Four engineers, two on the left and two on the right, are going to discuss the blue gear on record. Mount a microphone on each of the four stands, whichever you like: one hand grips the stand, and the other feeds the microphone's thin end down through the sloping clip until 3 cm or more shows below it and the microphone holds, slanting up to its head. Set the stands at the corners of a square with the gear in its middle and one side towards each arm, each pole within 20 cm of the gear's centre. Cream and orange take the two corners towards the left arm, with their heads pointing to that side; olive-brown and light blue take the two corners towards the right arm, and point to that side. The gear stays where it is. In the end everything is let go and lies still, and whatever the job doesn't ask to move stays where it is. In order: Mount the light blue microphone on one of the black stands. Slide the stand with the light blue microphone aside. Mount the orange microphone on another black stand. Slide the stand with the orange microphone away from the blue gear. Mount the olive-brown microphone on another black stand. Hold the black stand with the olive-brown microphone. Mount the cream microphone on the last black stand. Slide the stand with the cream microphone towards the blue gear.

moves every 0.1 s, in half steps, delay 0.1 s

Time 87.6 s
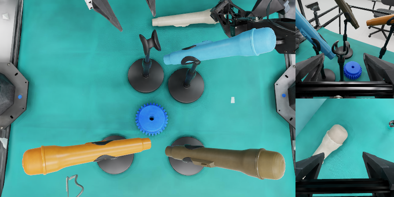C578 R562682347500586551569537437070 L498626315543523413411497455070

R466498541477538503500 L506580515509508505500
R461500539478538501500 L507582510509510505500
R450496535479538503500 L510586507509510505500
R445494533481538502500 L510588502511512504500
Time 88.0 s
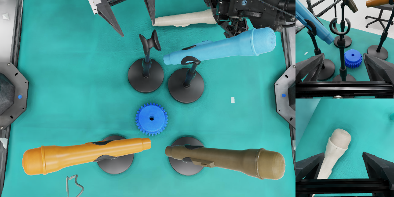C578 R557684351513592537551526418070 L498639317538529412408498460070

R439490529480538500500 L511592500511512504500
R434488525482538499500 L512594497509512505500
R435486520484536498500 L512590497508512503500
R440486518487532499500 L508580499508510503500
